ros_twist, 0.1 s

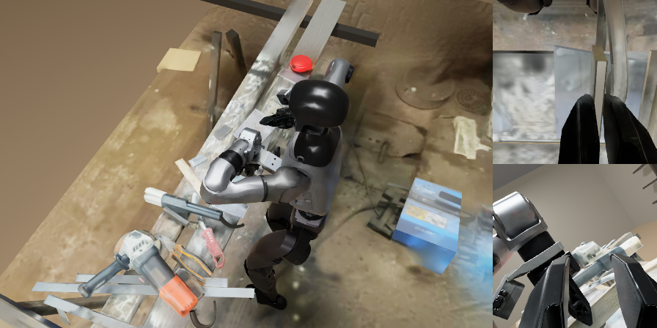R 156 -82 128, 51 79 33, 78 -27 -57, 26. L 145 54 44, -2 1 -100, -1 100 1, 6. Camera -124 682 1101, 23 -51 -83, -91 -41 0

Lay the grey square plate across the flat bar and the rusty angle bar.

right_twist: {linear: {x: -0.051, y: -0.045, z: -0.053}, angular: {x: 0.19, y: 0.67, z: -0.31}}
right_gripper: {position: 0.025}
left_twist: {linear: {x: 0.007, y: 0.005, z: 0.005}, angular: {x: -0.01, y: -0.06, z: 0.00}}
left_gripper: {position: 0.000}
